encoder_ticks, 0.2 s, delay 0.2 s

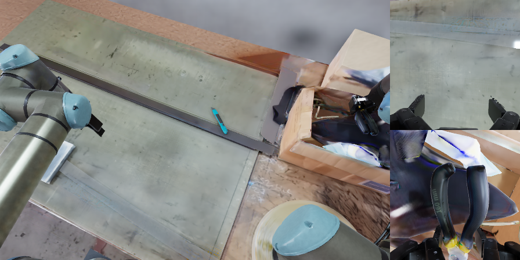R joints 75 -45 39 -96 -88 -37, 849 -354 264, 20 -2 -98, -38 92 -9, 49. L joints 106 -92 102 -97 -104 17, 416 460 251, 0 -25 -97, 0 97 -25, 87. Camera 220 -4 952, 42 19 -89, 40 -92 0
2899,1533,2494,957,1042,1623,49,3255,1002,3211,949,862,2244,87

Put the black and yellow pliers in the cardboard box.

2894,1538,2607,842,1042,1623,8,3255,1002,3211,949,862,2244,87
